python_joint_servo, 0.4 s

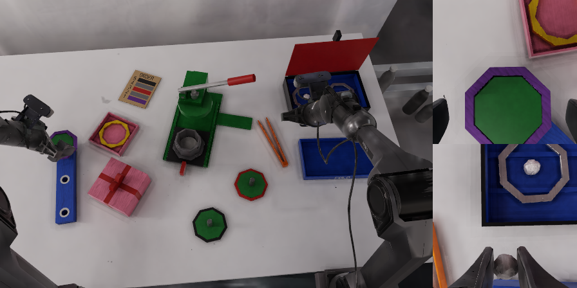R joints 9 107 -67 -2 33 2, 424 -267 76, 41 0 -91, 3 -100 2, 18. L joints 21 112 -76 -31 52 80, 406 383 78, 31 -27 -91, -64 -76 0, 95. Camera -3 0 860, 42 -3 -91, -7 -100 0
right.servo_j([0.155, 1.866, -1.174, -0.036, 0.571, 0.030])
right.gripper.move(0.018)
left.servo_j([0.368, 1.953, -1.334, -0.539, 0.913, 1.399])
left.gripper.move(0.095)

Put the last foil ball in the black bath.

right.servo_j([0.025, 1.976, -1.366, 0.046, 0.681, -0.133])
right.gripper.move(0.005)
left.gripper.move(0.096)
